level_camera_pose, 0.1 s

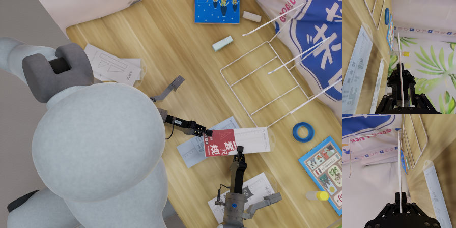R 213 1145 77, 14 12 98, -15 98 -10, 4. L 110 1132 126, 95 11 -31, 15 -98 9, 23. Camera 1235, 0 99 16, 100 0 0
R553786269514512598485598490004 L528783282595511469515402509023

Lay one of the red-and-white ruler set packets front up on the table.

R553786269514512598485598490000 L527783282594511469515402509025
